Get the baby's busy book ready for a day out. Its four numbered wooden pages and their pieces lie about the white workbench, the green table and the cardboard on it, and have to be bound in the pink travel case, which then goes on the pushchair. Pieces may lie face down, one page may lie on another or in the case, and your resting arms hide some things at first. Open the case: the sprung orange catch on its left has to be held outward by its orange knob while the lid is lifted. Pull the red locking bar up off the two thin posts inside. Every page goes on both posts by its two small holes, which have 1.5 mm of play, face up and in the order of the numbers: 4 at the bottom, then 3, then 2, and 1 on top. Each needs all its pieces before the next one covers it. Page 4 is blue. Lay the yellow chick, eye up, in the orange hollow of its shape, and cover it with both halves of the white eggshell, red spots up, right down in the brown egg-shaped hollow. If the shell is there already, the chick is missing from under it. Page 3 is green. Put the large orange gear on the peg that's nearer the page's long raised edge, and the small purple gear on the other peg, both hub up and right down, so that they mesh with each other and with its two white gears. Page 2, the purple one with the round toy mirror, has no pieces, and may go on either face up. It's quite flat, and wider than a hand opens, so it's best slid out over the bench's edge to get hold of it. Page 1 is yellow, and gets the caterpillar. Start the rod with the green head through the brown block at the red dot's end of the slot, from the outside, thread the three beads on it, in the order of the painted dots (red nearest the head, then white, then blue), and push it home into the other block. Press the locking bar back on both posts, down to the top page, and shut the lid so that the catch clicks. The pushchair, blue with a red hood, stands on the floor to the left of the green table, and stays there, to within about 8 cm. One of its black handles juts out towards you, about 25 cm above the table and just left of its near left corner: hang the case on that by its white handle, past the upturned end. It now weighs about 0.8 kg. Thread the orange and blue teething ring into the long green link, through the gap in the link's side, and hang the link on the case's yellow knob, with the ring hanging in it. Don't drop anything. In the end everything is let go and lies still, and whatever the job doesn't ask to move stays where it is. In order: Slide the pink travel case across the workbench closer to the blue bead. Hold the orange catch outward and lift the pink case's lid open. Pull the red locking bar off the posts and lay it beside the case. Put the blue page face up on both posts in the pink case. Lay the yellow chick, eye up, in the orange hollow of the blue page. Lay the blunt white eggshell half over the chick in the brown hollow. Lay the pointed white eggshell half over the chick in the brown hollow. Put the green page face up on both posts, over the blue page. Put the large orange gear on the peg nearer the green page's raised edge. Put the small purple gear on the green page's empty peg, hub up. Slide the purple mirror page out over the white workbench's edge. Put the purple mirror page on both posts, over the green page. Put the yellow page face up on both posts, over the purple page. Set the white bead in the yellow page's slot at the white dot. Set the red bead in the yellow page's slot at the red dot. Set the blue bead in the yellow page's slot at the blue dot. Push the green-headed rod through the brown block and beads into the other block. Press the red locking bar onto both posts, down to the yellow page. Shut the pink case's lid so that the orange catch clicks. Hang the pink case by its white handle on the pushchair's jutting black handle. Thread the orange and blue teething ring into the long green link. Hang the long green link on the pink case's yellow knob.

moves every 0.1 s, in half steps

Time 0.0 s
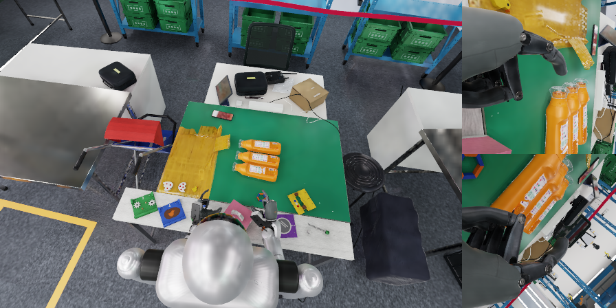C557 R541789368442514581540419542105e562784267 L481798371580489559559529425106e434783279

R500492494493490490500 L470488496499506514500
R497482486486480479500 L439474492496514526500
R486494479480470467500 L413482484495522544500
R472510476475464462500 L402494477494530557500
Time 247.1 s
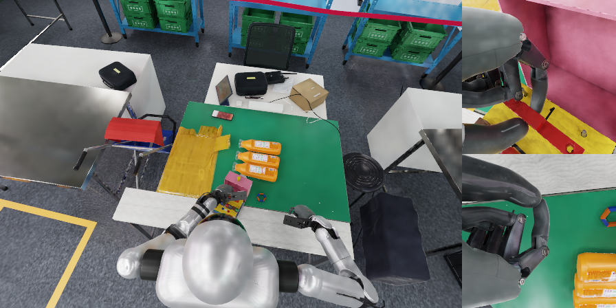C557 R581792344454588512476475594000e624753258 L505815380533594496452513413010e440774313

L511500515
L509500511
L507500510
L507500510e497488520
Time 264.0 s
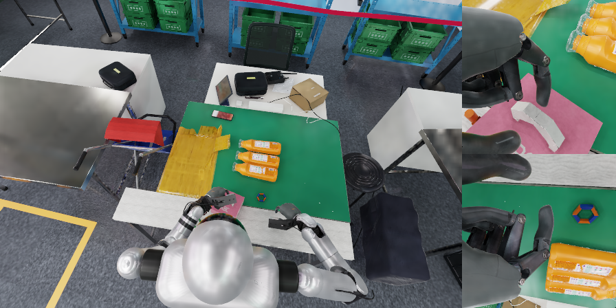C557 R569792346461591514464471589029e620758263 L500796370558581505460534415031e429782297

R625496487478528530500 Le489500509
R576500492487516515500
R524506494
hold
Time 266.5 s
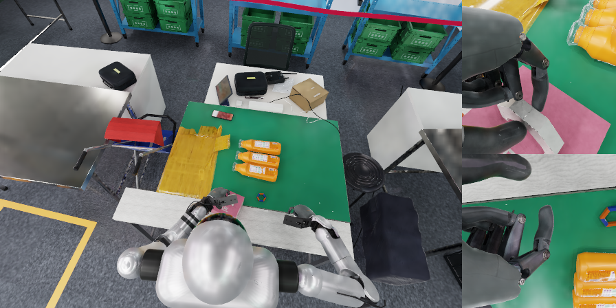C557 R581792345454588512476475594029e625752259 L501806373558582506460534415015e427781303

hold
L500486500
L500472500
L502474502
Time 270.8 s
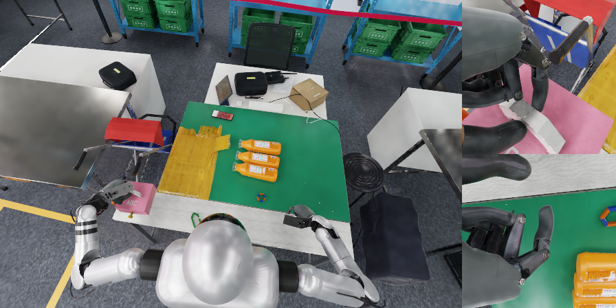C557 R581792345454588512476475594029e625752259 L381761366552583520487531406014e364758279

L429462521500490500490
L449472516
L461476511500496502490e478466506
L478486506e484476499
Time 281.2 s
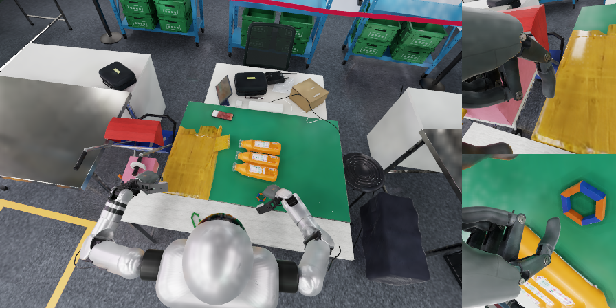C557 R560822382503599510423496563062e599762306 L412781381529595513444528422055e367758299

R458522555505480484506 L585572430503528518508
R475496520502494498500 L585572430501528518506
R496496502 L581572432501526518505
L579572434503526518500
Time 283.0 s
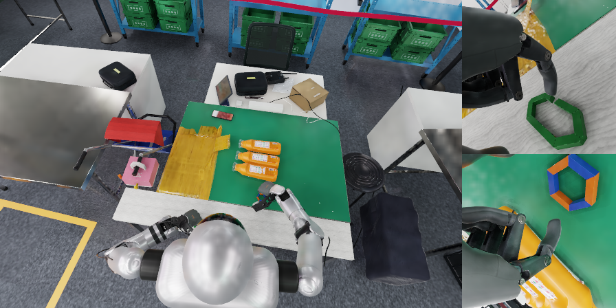C557 R556825387507599512420498560065e589761314 L455823345496599513407502462060e384773295

R477534510500498500496
R479528510
R486524505
R490520503
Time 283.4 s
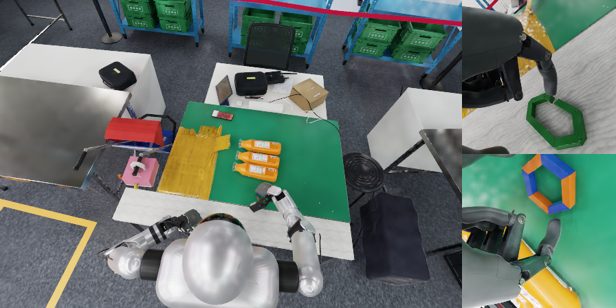C557 R553832389507599512419498559064e581761317 L455823345497599513407502463061e384773295

R494512500500500500493
R494506500500500500493
R496504500500498500491
R498502500500498500493
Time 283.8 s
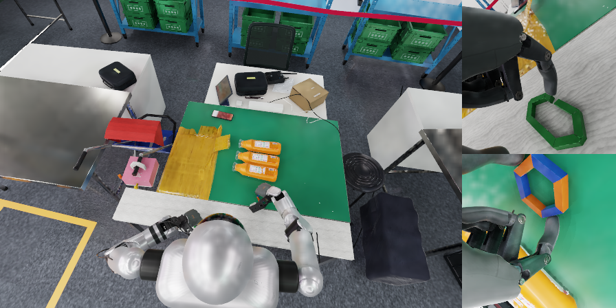C557 R553833389507599512420498559051e578761318 L455823345497599513407502462061e384773295

R496500502500498500460
R498500500500500500460
R498500500500500498460
R500500500500498498460
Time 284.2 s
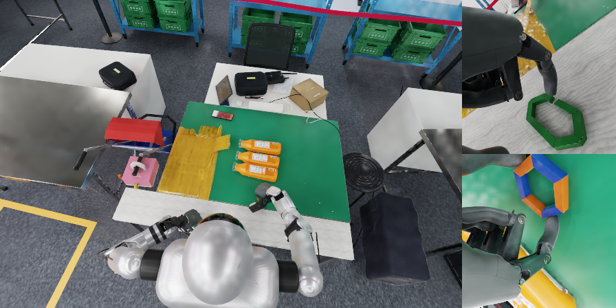C557 R553833389507599512419498559050e578761318 L455823345497599513407502462061e384773295

hold
hold
hold
hold
L508516503
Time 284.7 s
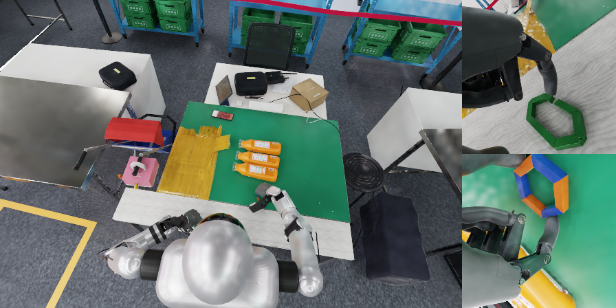C557 R553833389507599512419499559050e578760319 L455824345497599513407502462061e384774295

L517534509
L521538507500502500496
L516534505
L508528501
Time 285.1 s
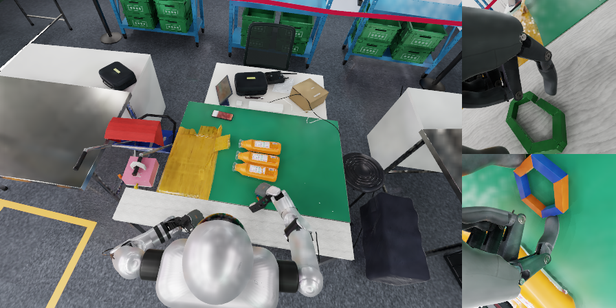C557 R553833389507599512419499559050e578760319 L458830347497599514407502463061e388776296

L504522498
L502514496500500500492
L502510496500500500492
L500508496500500502491
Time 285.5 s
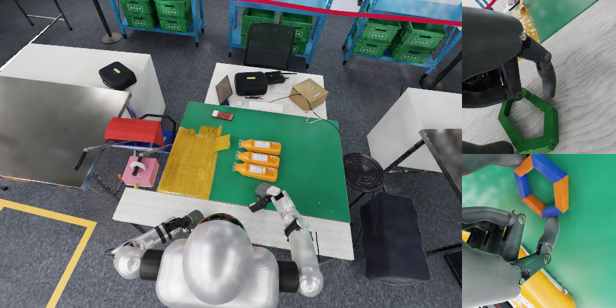C557 R553833389507599512419499559050e578760319 L459833347497599514407503462050e389776296

L500506496500500502493
L500504496500500500460
L500504494500502500460
L500504494498502502460
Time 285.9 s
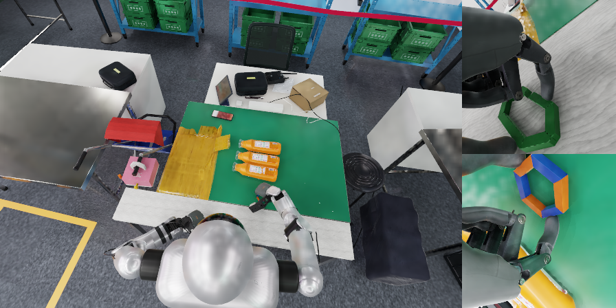C557 R553833389507599512419499559050e578760319 L459833347497599515407503462044e390776296

L498504496498500502460
L498504496500500500460
L498504496
L498504496
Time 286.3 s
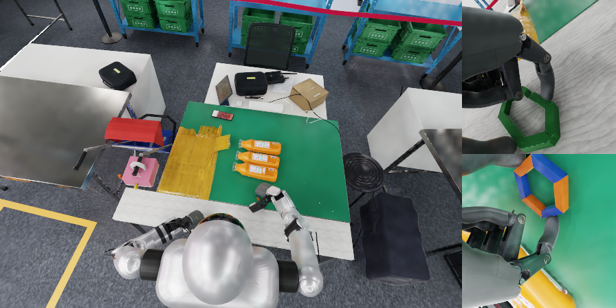C557 R553833389507599512419499559050e578760319 L459833347498599515407503463044e390776296

L498504496
L498504496
L498504496
L498504496
L498504496
R500492500 L498496496
R500486500 L498488496
R504476500 L498476498
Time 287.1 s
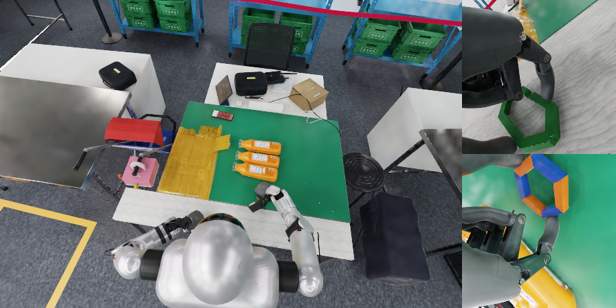C557 R552831389507599512419499558050e579761318 L459833347497599514407502463044e389776296

R504470500 L498466502
R506482500 L498478502
R506496500 L498492504
R504502498 L498498502
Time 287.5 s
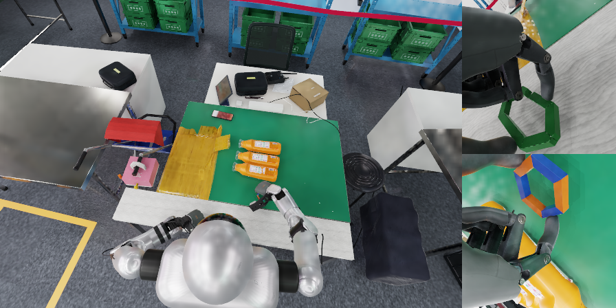C557 R552827389507599512419499558050e584761317 L459829347497599514407503463044e388776296

hold
L498498502
L498498502
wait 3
R483482485483510513490 L518470501479498491490
R464464471466518525490 L536440501459496483490
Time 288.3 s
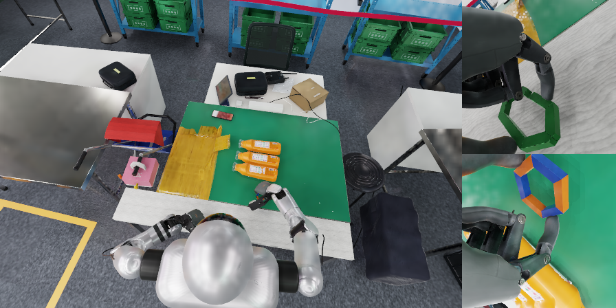C557 R551826387504600506421499562050e584761316 L459827345498600506408501462044e389776296

R449456464456520533490 L555420510448494474490
R443458456451524538490 L561420510442492468490
R437460454449524538490 L563420511440492468490
R435462455449524538490 L563422509438492470490
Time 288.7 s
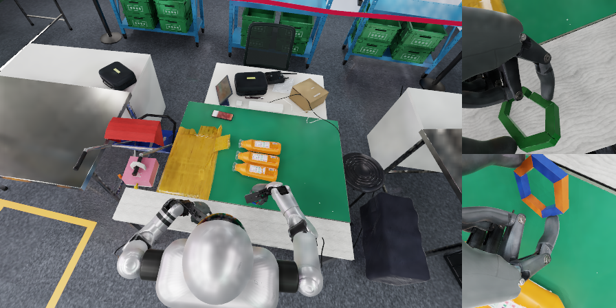C557 R541818378476593472433505574050e584761316 L470812346519591464410501457043e400778304

R435462455449526538490 L565420507438492468490
R434462453449524538490 L567420505438492468490e583498534
R434464451449524538490 L567422505438492468490e561488538
R434464451449526538490 L561422506434492469490
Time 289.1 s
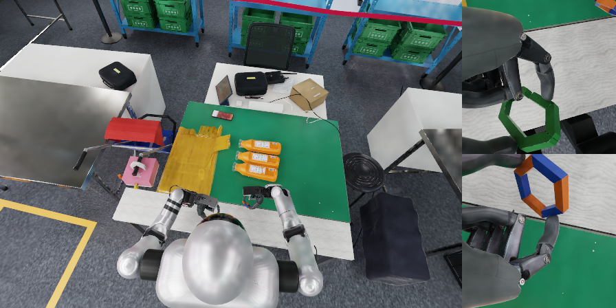C557 R527808368442562447447522582050e576767311 L483794346541555427413498450043e416777312

R432464449447526540490 L563420505432492469490
R430464447447524542490e440540452 L566418503432492469490e490470551
R426462447447524542490e478536445 L532460504461498487490e477476540
R432462445445526540490 L504498502494502500490
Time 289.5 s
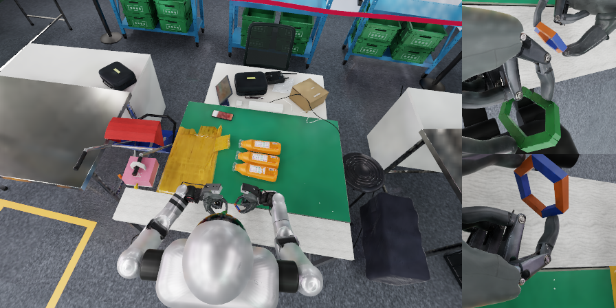C557 R514800360420524444454535581050e569774303 L493782347550519416415494448043e416773319

R432472441454518529490e563518457
R431488435463512517490e545516461
R463504457482504503490 Le481490513
R491504487 Le481490513
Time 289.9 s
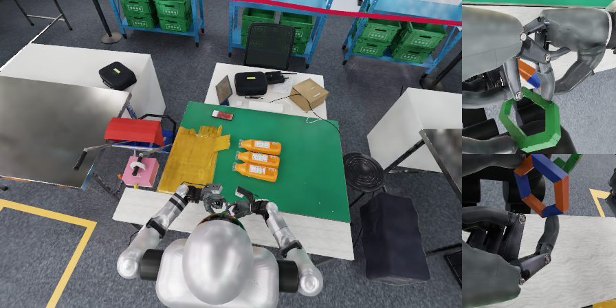C557 R503797351415504447455545577050e575777297 L494782347550518416415495448043e415773320

L496502500
hold
hold
hold
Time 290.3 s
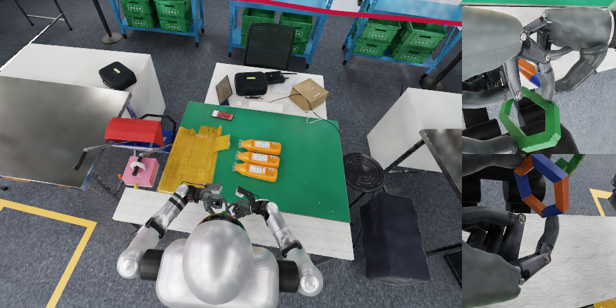C557 R504797351415504448455546577050e575777297 L493782347550519415415494448043e414772320

hold
hold
hold
hold
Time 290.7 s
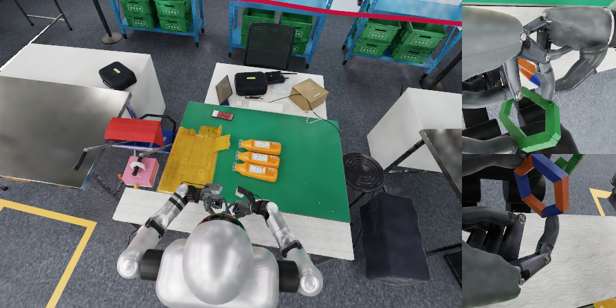C557 R504797351415504448455546577050e575777297 L493782347550519415415494448043e414772321

hold
R494498496
R487498493
R485498489500498502490
R487498491e519492511
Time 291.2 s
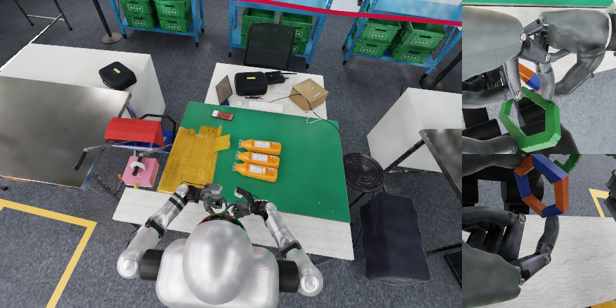C557 R502797350415504448455545577050e575777296 L493782347550519415415494448043e414772321

R489498493e527488516
R498500496
R496498498
R494498496
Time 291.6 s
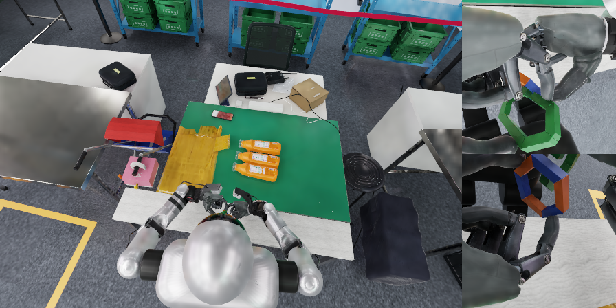C557 R500797349415504448455545577050e578776298 L493782347550519415415494448043e414772321

R492498495e519488513
R489498493e523486516
hold
R498498498
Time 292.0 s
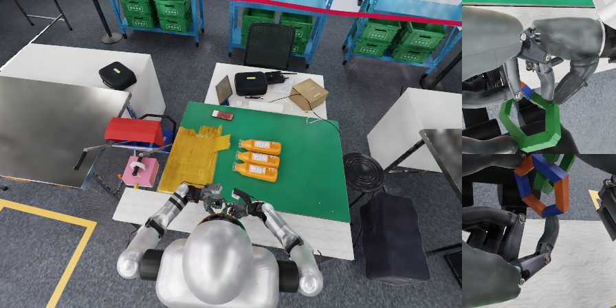C557 R499797348415504447455545577050e581774300 L493782347550519415415494448043e414772321

R494498494
R491498493e515488513
R494500494e517484519
R500500500
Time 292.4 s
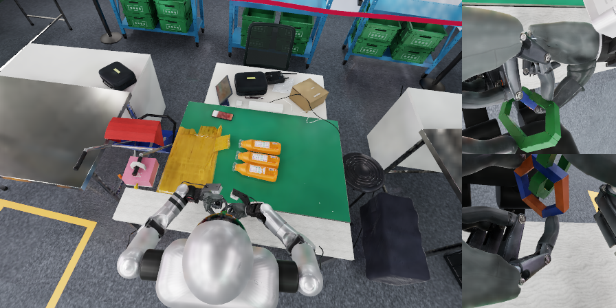C557 R497796347415504447454545577050e582773302 L493782347550519415415494448043e414772321

R496498498
R492498495
R494498494e509490511
R496500494e509490511
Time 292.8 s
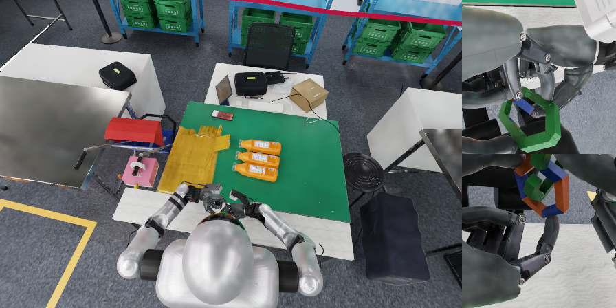C557 R496796346415504447455545577050e583772303 L493782347550519415415494448043e414772321

hold
hold
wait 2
R494506496500502502490
R487516491498504502490
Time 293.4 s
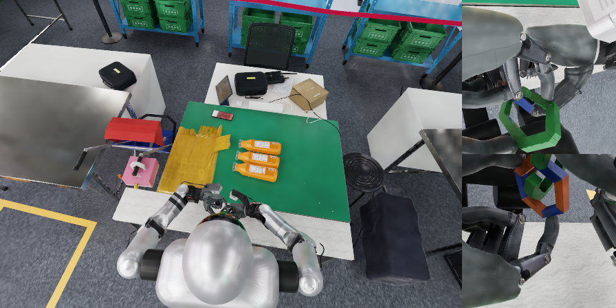C557 R495797346414503448455545577050e583772303 L493782347550519415415494448043e414772321

R489524489
R492524495
R496516498
R496506496e503494508
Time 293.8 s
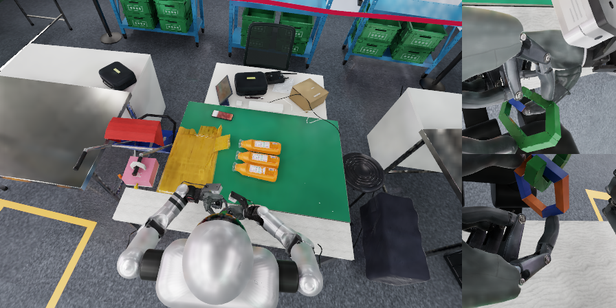C557 R494801345414503449456545577050e581773303 L493782347550519415415494448043e414772321

Re505494508
R504500504502500498516
R504498504500500500516
R504500502500500500513
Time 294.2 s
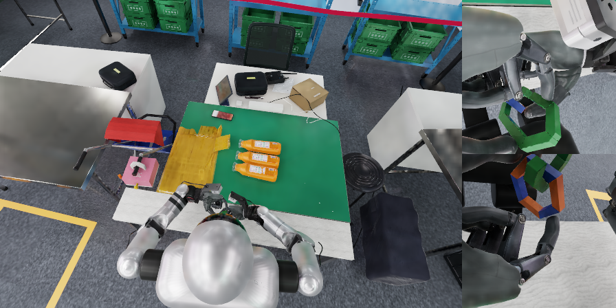C557 R494801345414503449455545577057e582772304 L493782347550519415415494448043e414772321

R504500502
R510500505
R515500509
R515500511
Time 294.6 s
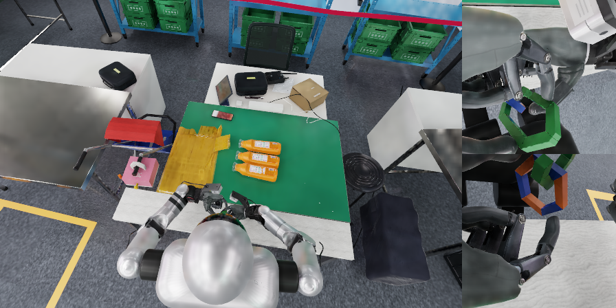C557 R496801346414503449455545577058e583771304 L493782347550519415415494448043e414772321

R513500509
R513500509
R513500507
R510500505
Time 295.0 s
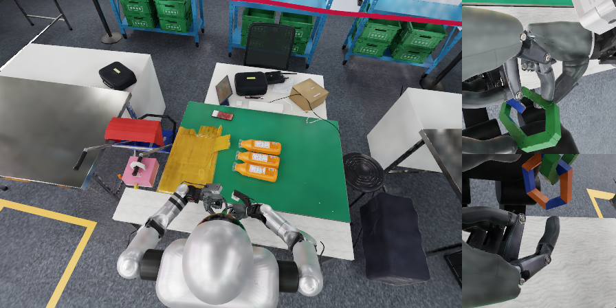C557 R498801348414503449456545577058e584771305 L493782347550519415415494448043e414772321

R508500505
R509500507
R509500507
R510500505
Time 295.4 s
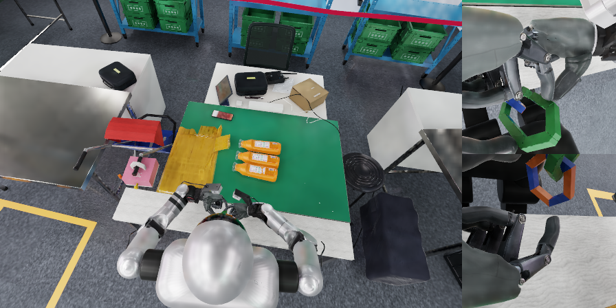C557 R500801349414503449455545577058e584770305 L493782347550519415415494448043e414772321

R510500505
R510500505
R509500507
R509500507
